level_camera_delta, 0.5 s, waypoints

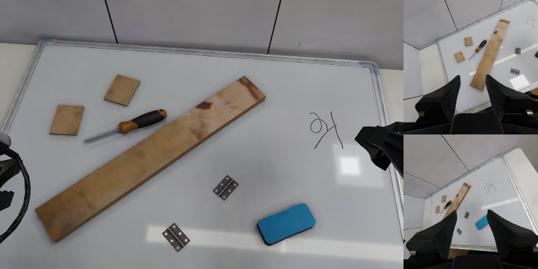R 241 404 208, -20 69 69, 85 47 -23, 63. L -284 433 208, 20 77 61, 89 11 -43, 52. Camera 704, 0 87 49, 100 0 0

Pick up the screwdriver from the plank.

R417541619476508542499 L569553616486546501500
